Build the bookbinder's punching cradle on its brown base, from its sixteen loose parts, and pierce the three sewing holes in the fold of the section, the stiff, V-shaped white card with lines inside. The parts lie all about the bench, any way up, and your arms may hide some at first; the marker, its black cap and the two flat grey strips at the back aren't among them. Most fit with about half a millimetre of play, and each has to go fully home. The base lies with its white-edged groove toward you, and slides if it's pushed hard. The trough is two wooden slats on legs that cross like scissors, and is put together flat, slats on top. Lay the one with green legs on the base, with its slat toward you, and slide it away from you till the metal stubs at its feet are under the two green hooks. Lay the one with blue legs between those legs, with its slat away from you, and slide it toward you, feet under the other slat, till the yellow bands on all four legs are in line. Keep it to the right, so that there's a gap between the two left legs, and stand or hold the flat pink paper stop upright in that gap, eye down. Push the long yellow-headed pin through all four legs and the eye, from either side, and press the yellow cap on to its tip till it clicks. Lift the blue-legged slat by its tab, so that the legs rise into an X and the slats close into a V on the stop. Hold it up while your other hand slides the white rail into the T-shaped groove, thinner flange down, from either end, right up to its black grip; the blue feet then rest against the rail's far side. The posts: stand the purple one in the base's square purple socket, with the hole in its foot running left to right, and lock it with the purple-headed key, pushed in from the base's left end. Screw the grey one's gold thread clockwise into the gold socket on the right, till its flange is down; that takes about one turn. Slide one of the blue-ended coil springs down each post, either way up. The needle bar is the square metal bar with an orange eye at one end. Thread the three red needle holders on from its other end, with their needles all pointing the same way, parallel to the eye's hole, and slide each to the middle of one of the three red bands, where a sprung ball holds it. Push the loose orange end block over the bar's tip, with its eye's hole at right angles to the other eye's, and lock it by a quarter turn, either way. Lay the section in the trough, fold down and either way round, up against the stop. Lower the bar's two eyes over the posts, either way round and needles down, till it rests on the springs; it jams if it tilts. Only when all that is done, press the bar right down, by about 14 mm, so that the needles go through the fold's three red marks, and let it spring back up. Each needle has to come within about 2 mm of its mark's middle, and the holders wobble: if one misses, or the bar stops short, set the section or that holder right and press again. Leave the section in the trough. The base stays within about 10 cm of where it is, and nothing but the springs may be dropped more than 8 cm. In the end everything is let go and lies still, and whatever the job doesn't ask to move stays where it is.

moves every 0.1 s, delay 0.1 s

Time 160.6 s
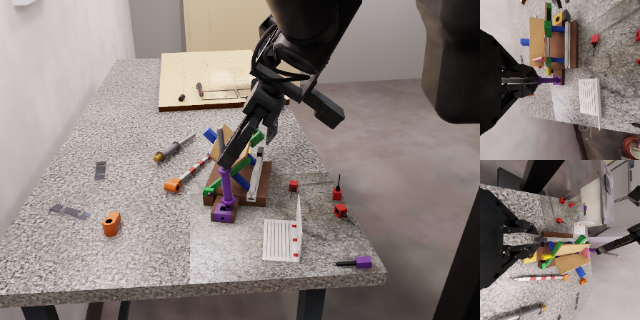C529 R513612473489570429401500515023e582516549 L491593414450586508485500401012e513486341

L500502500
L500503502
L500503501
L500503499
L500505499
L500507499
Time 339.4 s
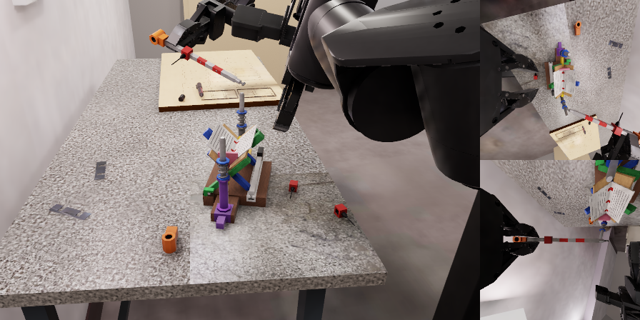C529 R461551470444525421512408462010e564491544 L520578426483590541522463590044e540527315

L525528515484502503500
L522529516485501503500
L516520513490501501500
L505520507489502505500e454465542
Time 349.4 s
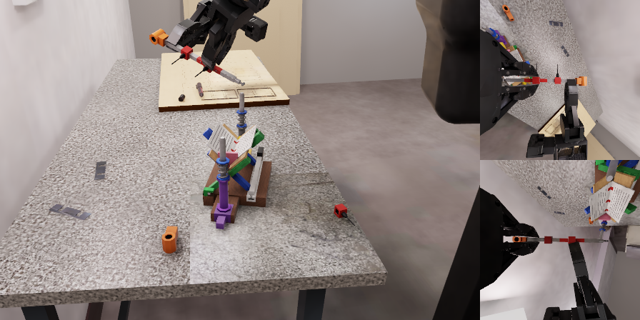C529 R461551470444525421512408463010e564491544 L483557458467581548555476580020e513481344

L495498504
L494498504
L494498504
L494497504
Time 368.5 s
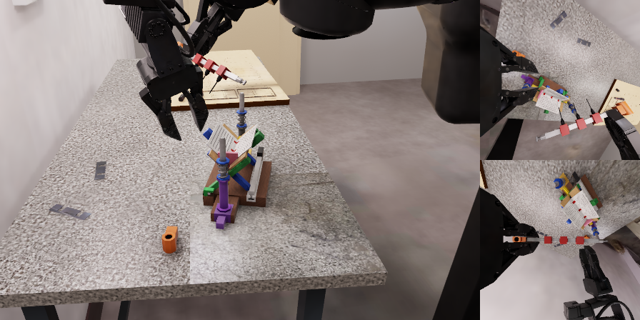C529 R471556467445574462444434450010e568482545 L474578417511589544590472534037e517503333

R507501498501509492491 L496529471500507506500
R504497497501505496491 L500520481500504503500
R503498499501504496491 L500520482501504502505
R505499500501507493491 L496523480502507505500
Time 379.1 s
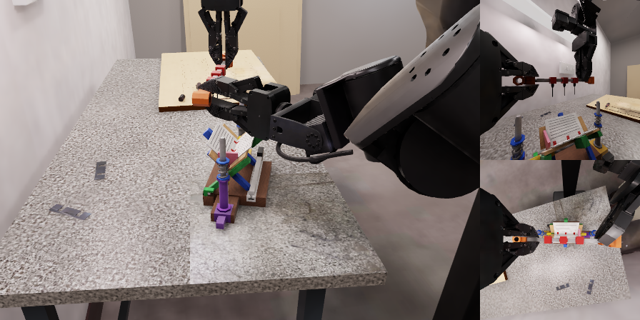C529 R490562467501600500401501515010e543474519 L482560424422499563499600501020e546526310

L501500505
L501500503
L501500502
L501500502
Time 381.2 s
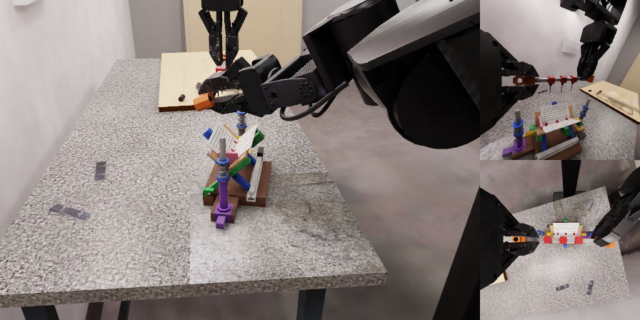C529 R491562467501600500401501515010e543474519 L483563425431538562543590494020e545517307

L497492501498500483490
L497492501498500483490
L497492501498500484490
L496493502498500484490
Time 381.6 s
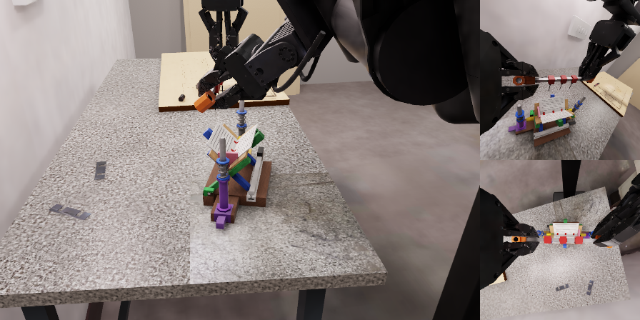C529 R491562467501600500401501515010e543474519 L484563424445558560567574491020e542513307

L496493502498501483490
L496493502498501483490e487501510
L496493501498500483490e486502512
L497495500498499482490
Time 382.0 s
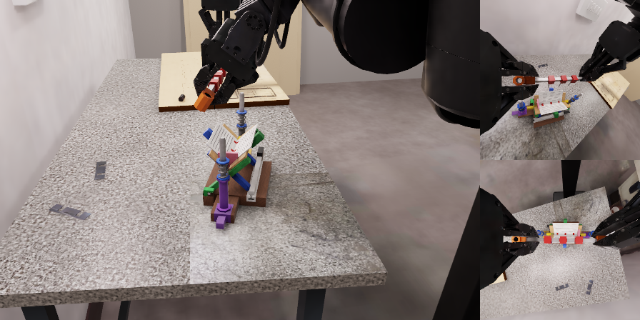C529 R491562467501600500401501515010e543474519 L484563424463573557584552487020e537511311

L497496500498500482490
L497496500497500483490
L496496500497500483490
L496496501497500482490
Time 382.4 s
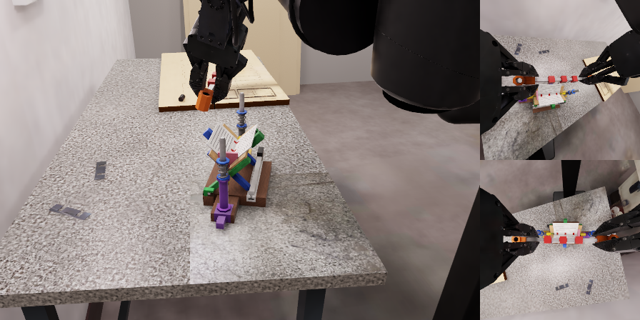C529 R491562467501600500401501514010e543474519 L484563424485583554595527485020e530511316

L496497501497499482490
L497497501498499482490
L497497499499499489490
L496497497
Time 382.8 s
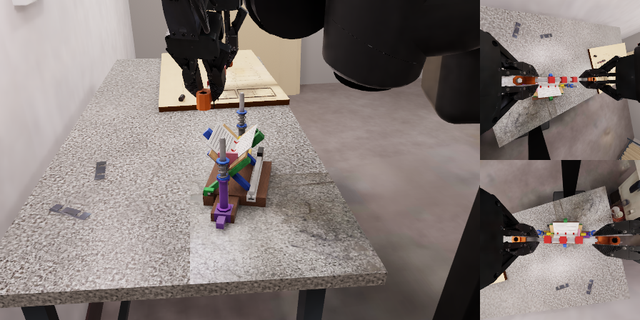C529 R490562467500600500401500515010e543474519 L484563424507586551599501484020e524509323

L498498497
L499499497
L499499497
L499499497
L499499498
L498499498
L498499498
L499499498
L499499498
L498499498
L498500498
L499500498
L499499498
R506509499 L504509497
R511519498 L510518496
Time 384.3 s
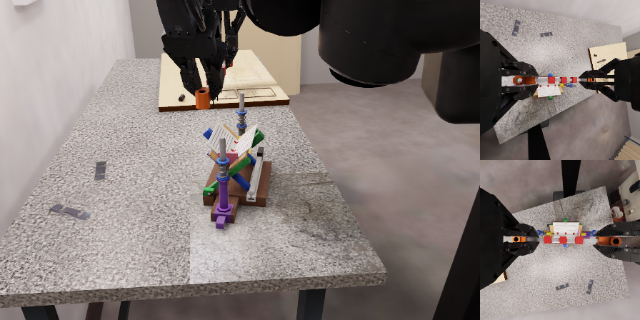C529 R491562467500600500401500515010e543474519 L484563424508585551599500485020e524509323

R510515498 L509515496
R509513498 L509513496
R508514498 L508513496
R510515498 L510515496
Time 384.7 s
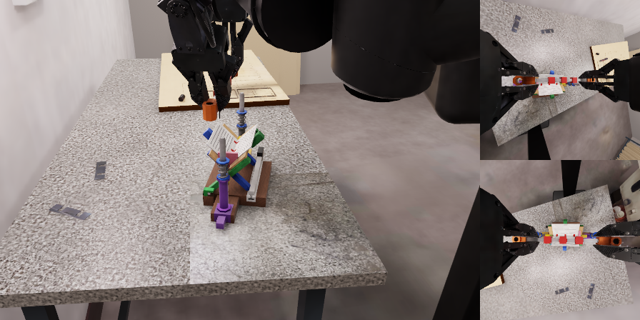C529 R494568466500600500401500515010e542478520 L487568423508585551599500485020e526511322

R506509499 L505509497
R504507499499500500491 L504507498
R504507499e502497501 L504508498499500500490
R505507499e501496500 L505508497
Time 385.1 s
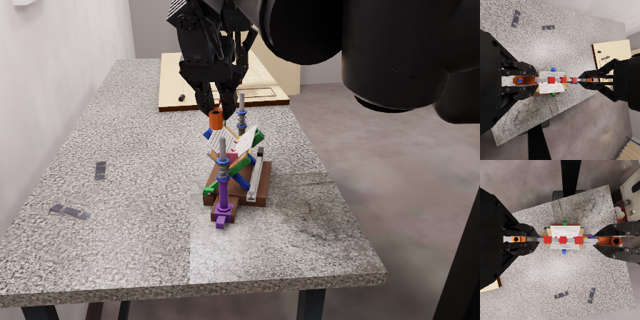C529 R497572465500600499401501515010e542481521 L490572423508586551599500485020e527513320

R503505500 L503507498
R502505499 L503507497
R504506499 L504507497
R504506499 L504507497
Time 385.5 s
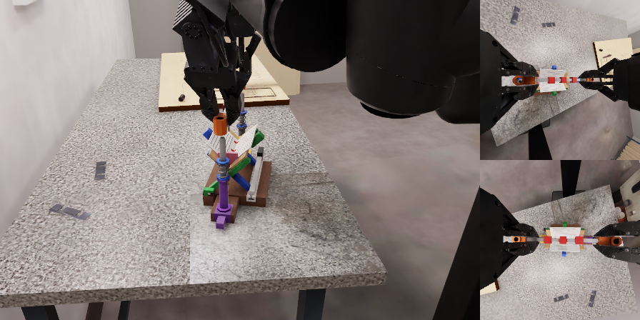C529 R498575465500600499401501515010e542481521 L492575423508586551599500484020e528514320

R502503499 L502504498
Re500495499 L501502498
Re501494499 L499501498
R498499500 L499501498
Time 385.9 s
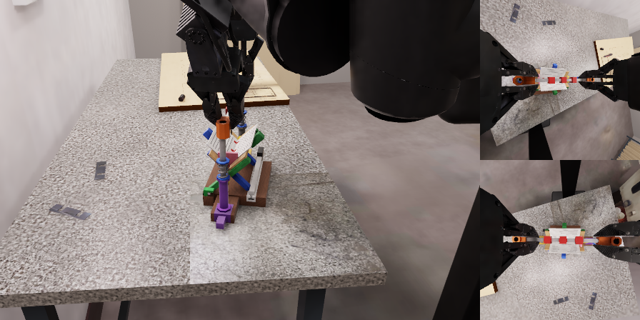C529 R500576465501600499401501515010e542481521 L493576423509586551599500484020e528514320

R498499500 L498500498
L498500498
L499501499
L499500499
L499500498
L499500498
L499500498
L499500498
L499501498
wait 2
R499501500 L498502499
R499502500 L498503499
R500504500 L499504499
R500505500 L499506499
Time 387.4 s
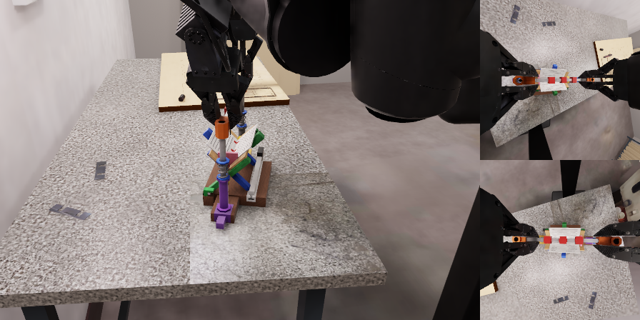C529 R499576465500600499401501515010e542480521 L492576422508586551599500484020e528514319

R500506500 L499507499
R500507500 L499508499
R501509500e499498498 L500510499
R501510500e499498498 L500511499
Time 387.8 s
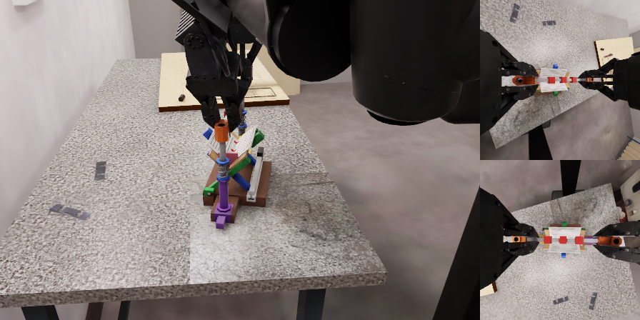C529 R499578465500600499401501515010e542481521 L492578422508586551599500484020e528515320

R500510501 L499511500
R500511500 L499512499
R500513500 L500514499
R500513500 L500514499
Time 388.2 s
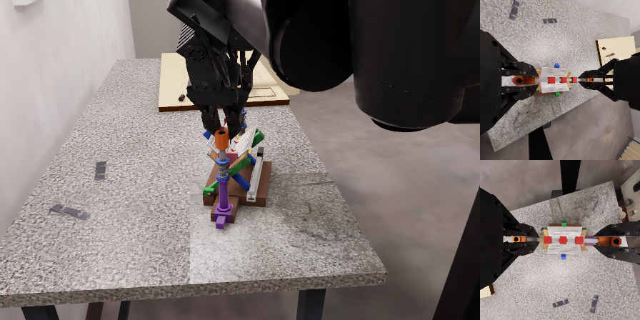C529 R499582465501600499401501515010e541482520 L492582422508586551599500484020e529516320

R500512500 L500513499
R500507500 L500508499
R500506500 L500507499
R500507500 L499508499
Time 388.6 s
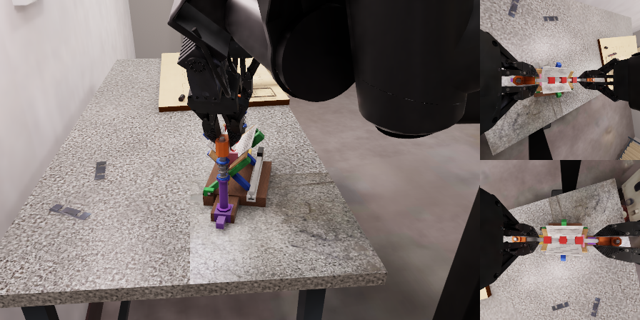C529 R499586465501600499401501515010e540484520 L492585422508586551599500484020e529518320

R500509500 L500510499
R500509500 L500510499
R500508500 L500508499
R500504500 L500505499
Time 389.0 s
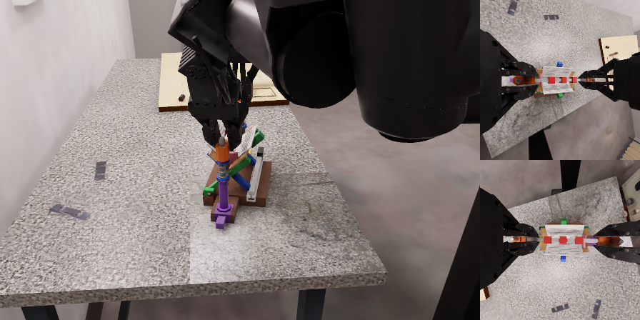C529 R499588465501600499401501515010e540485520 L492588422508586551599500484020e529519320

R500502500 L500503499
L499502499
L499502499
L500502499
L499502499
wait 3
R500500500500500500514 L499501499500500500514
R500500500500500500511 L499501499500500501511
R500500500500500500509 L500501500500500500509
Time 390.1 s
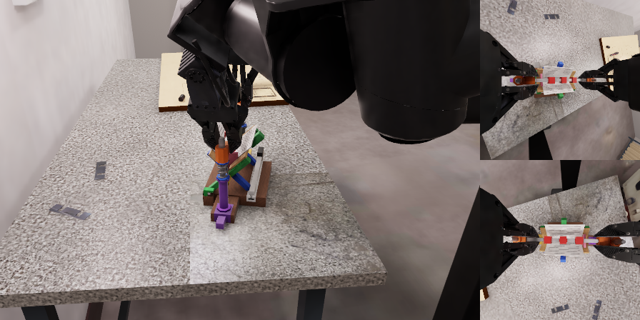C529 R499589465500600499401500515014e540486520 L492589422508586551599500484023e530519320

R501500499 L502500501
L502500501
L502500501
L502499502
R501491499 L501488500
R501482499 L500477498
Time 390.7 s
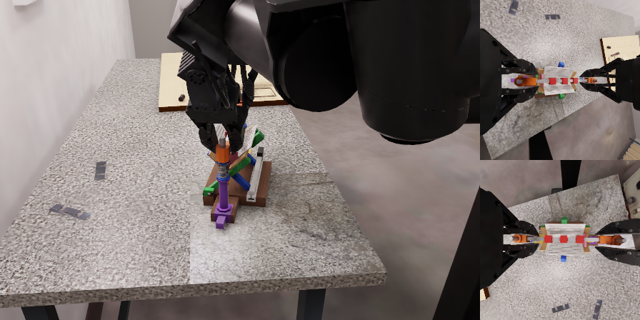C529 R499589465500600500401500515019e540486520 L492589422508586550599500485029e530519320

R499476499 L498469498
R499476499 L498468498
R499483497500495501500 L501470488498502502500
R499489495500489501500 L503471479496504503500
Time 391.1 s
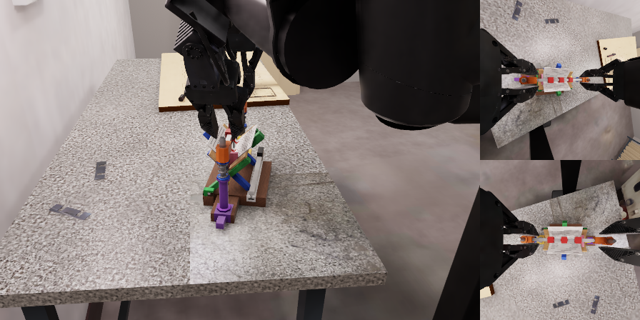C529 R499581465501600499401501514019e541481520 L492579419509586550599499484029e530514318

R500493496500487500500 L502472476495504503500
R500495495500488500500 L505481471494506504500
R499497494500488500500 L507490467492508504500
R500497493500488500500 L510495465491508503500
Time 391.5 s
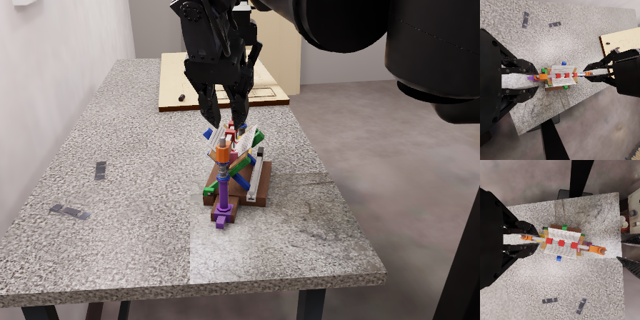C529 R498579463500600499400500497019e542477520 L494571408509591542597501477029e533508313

R501498496501493500500 L506496481495505502500
R500499495501492500500 L506501480495505503500e511499491
R500499493500489500500 L509505472493507503500e515499489
R500499492500488500500 L513509467492508502500
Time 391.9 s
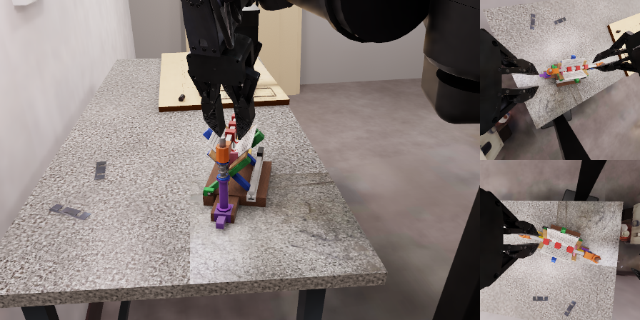C529 R498578461501600499401500483019e542475519 L496571397508595531595503468029e537505309

R500499496500493500500 L509506480495505501500
R499499495500493500492 L509508481496504501500
R498499493500489500492 L509511474494506502500
R499499491501488500493 L512516467492507502500
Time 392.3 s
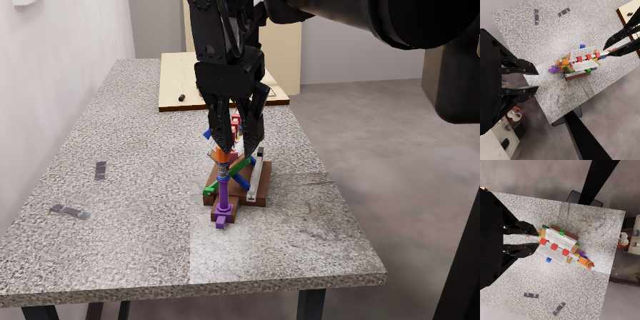C529 R498578458501600499405500470017e542474518 L499574387507597522592502460029e543504305

R500500495501493500500 L509510481495504501500
R499500495500493501500e499503500 L510512482497503500500
R498500493500490501500e499504500 L509516477497504501500
R501501491499489499500 L511519472496503500500
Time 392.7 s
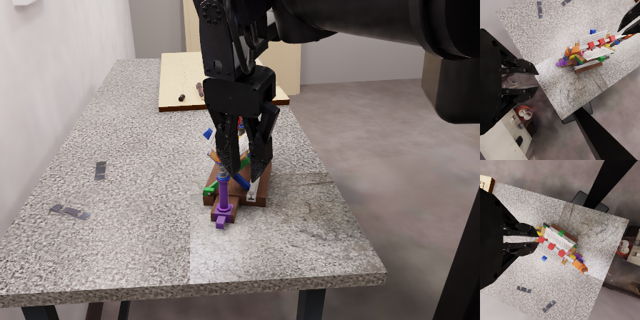C529 R497578456500600500410500457012e541474516 L502579377506599515589502454029e549503301

R500501494500493499500 L508513481497502500500
R500502493500490500495 L505506492
R500503488500483500495 L502501500
R500505487501482499491 L501500502
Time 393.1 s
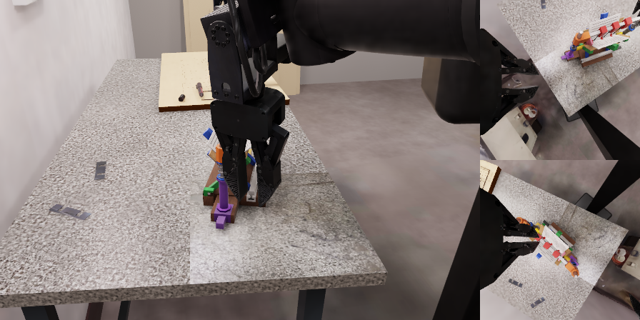C529 R497578452500600499418499443008e540474515 L504584370506599511588500452029e554502299

R499505488501483500495 L501500502
R500503493500489500500 L501499502
R500504494500491499500 L501499502
R500504493500489500500 L501500501
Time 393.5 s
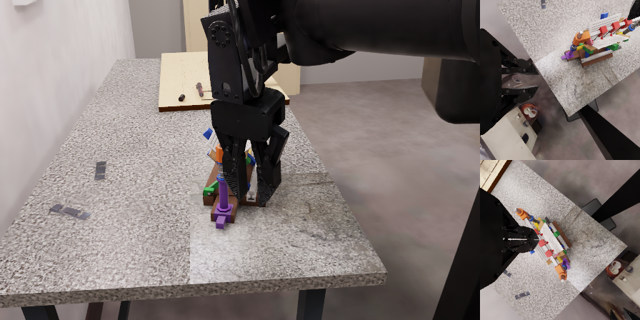C529 R496580448500600500432500427000e538475512 L504584370506599511588500452029e554502299

R501505493500489500500e496509498
R501503496500494499500e498509500 L501499502
R501504495500494499500 L501499502
R499504496500491500500 L501499501
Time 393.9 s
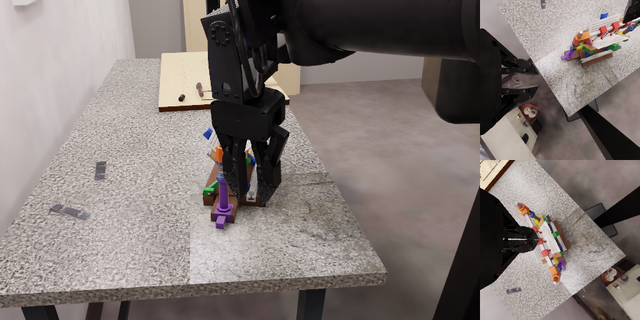C529 R496581446500600500441500419000e537478511 L504584370506599511588500452029e554502299

R500506495500489500500
R500506497500492500500
R501503498500496499500
hold
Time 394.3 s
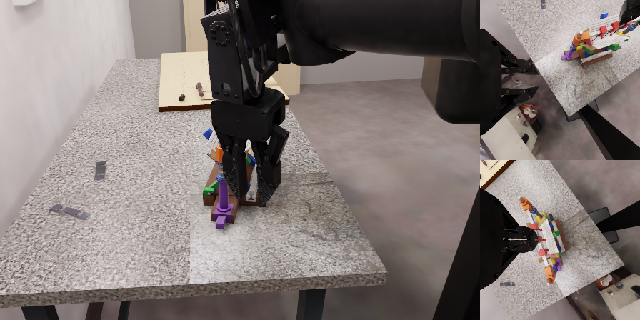C529 R496583445500600500452500412000e536479510 L504584370506599511588500452029e554502299

hold
hold
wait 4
R501504500
R501507500
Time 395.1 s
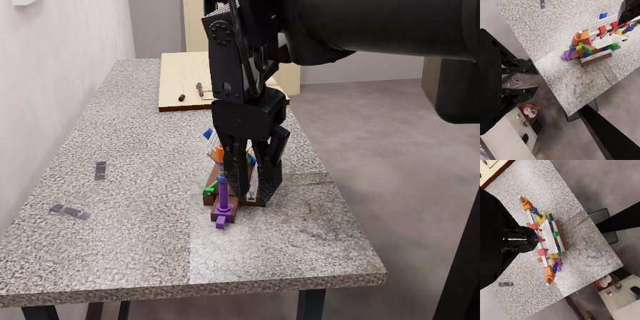C529 R496583445501600500452500412000e536479510 L504584370506599511588500452029e554502299

R500507500
R499505500
R499505500
R499506501e500509503
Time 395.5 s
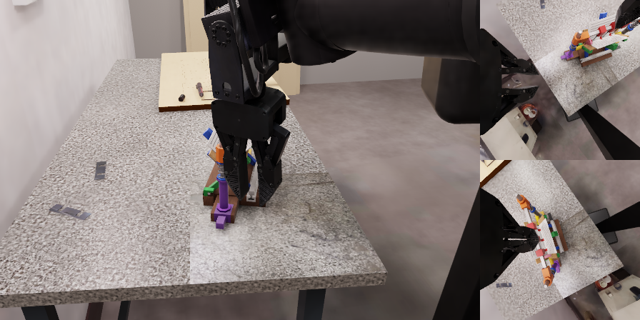C529 R496585444501600500452501412000e535481509 L504584370506599511588500452029e554502299

R499508501e500511504
R500508500
R500506501
R500507501
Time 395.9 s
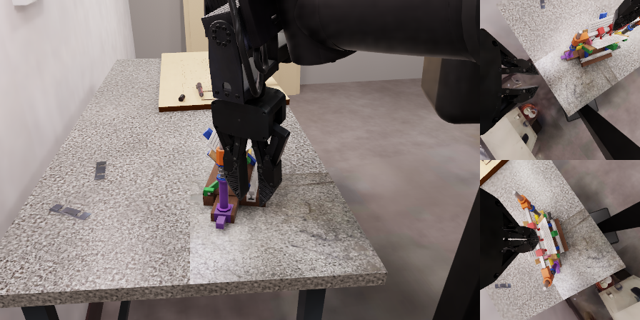C529 R496587444501600500453501412000e535483510 L504584370506599511588500452029e554502299

R500509501
R501508501
R501505501
R501503502
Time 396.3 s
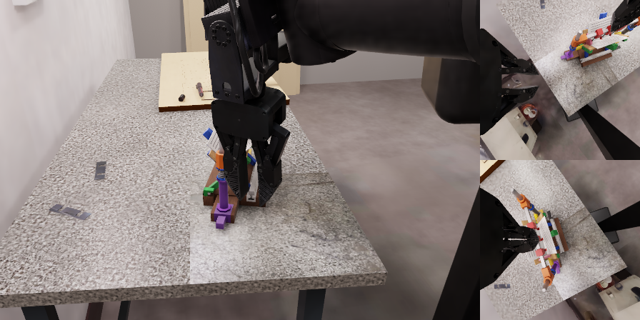C529 R496589444501600500452500412000e535484510 L504584370506599511588500452029e554502299

R501503502
R501503502
R501503502
R501503502
R501503501
R501503501
R501503502
R501503502
R501503501
R501503501
R501503502
R501501502
R501498501
R501496501
R500493501
R500490501
R500488501
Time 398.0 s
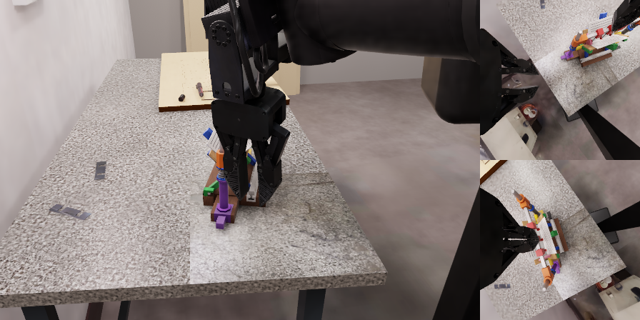C529 R496588444501600500452501412000e535484510 L504584370506599511588500452029e554502299

R499486501e503499507
R499484500e503499507
R499483498
R499481499
